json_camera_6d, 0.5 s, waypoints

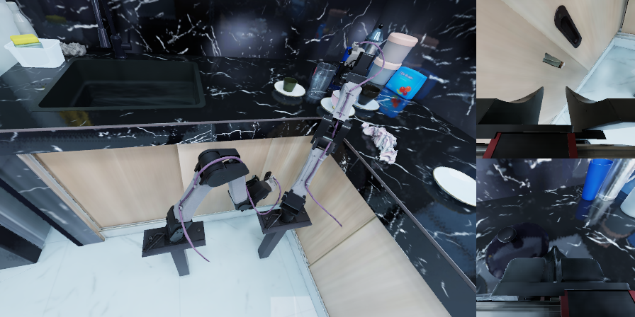R 474 -392 956, 4 -59 81, 99 14 5, 0. L 55 142 983, 20 -29 94, 54 83 14, 49. Camera 416, 11 -68 -72
{"right": {"position": [0.474, -0.392, 0.956], "rotation": [0.141, -0.798, -0.586, 0.989, 0.138, 0.049], "gripper": 0.000}, "left": {"position": [0.055, 0.142, 0.983], "rotation": [0.819, -0.474, -0.324, 0.537, 0.832, 0.141], "gripper": 0.049}}

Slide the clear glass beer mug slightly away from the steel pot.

{"right": {"position": [0.473, -0.395, 0.950], "rotation": [0.130, -0.794, -0.593, 0.990, 0.134, 0.039], "gripper": 0.023}, "left": {"position": [0.055, 0.142, 0.983], "rotation": [0.820, -0.473, -0.323, 0.536, 0.832, 0.140], "gripper": 0.050}}
